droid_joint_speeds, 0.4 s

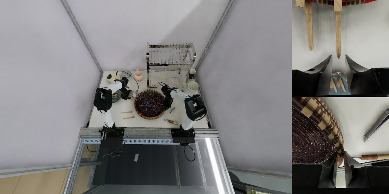R joints 26 97 59 -52 0 52, 219 -168 46, -1 0 -100, -44 -90 0, 14. L joints -14 111 76 -56 15 87, 335 216 45, -6 -26 -96, -98 19 1, 27. Camera -190 -4 979, 50 2 -87, 1 -100 -2

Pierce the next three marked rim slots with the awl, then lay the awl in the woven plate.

[-0.01, 0.00, 0.00, 0.00, 0.00, -0.01, 1.00, -0.03, -0.10, 0.26, -0.36, 0.00, -0.03, 0.69]
